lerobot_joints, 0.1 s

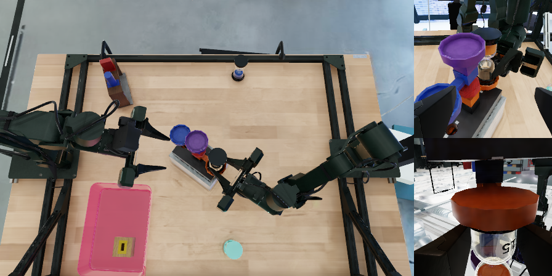R joints 29 112 41 76 63 174, -51 -31 168, 57 82 3, -82 57 -1, 35. L joints -6 60 47 -10 -1 -1, -44 100 256, -9 -91 -41, -99 10 0, 67. Camera -226 -8 932, 31 0 -95, 0 -100 -1
{"right_j1.pos": 29.5, "right_j2.pos": 112.3, "right_j3.pos": 41.2, "right_j4.pos": 76.2, "right_j5.pos": 62.6, "right_j6.pos": 174.1, "right_grip.pos": 43, "left_j1.pos": -6.1, "left_j2.pos": 60.2, "left_j3.pos": 47.0, "left_j4.pos": -10.2, "left_j5.pos": -1.3, "left_j6.pos": -0.9, "left_grip.pos": 84}

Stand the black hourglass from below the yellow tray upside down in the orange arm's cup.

{"right_j1.pos": 29.4, "right_j2.pos": 113.0, "right_j3.pos": 41.2, "right_j4.pos": 77.2, "right_j5.pos": 62.7, "right_j6.pos": 174.1, "right_grip.pos": 0, "left_j1.pos": -6.1, "left_j2.pos": 60.2, "left_j3.pos": 47.0, "left_j4.pos": -10.2, "left_j5.pos": -1.3, "left_j6.pos": -0.9, "left_grip.pos": 84}
